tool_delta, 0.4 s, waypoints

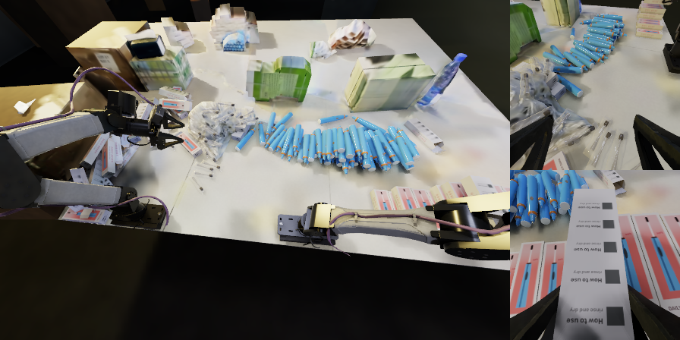R 625 490 131, 17 61 77, 98 -1 -20, 49. L -292 441 441, 91 38 15, 17 -2 -99, 73. Camera 656, -4 85 53, 100 5 0

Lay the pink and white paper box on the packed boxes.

R487504515502499501498 L500500500500500500501
